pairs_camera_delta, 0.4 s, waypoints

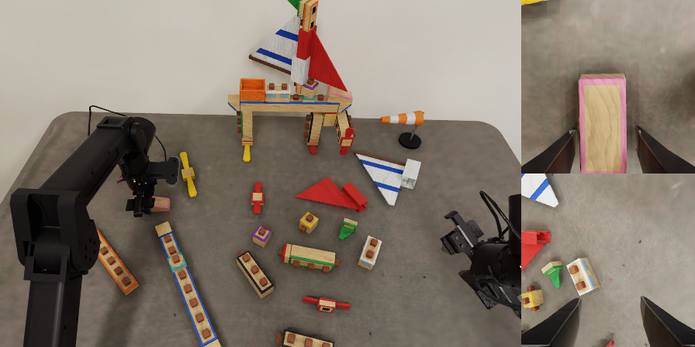R 328 148 581, -2 20 98, 51 85 -16, 44. L -274 74 846, -2 64 77, 8 77 -64, 45. Camera 716, 1 -65 -76

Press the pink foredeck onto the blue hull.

R: position x=+0 y=+0 z=+0 rotation rx=+0.0 ry=+0.0 rz=+0.1 grip=+1 | L: position x=+0 y=-2 z=+1 rotation rx=+0.3 ry=+0.0 rz=+0.0 grip=-45
